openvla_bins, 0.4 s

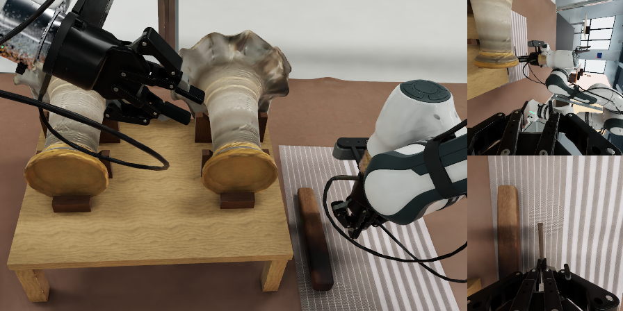R 235 149 914, -10 68 72, 99 0 14, 5. L -57 -63 595, 86 40 31, 50 -61 -62, 36. Camera 812, 9 -67 -74

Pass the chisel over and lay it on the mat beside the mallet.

127 136 137 128 128 128 1 128 128 128 128 128 128 101
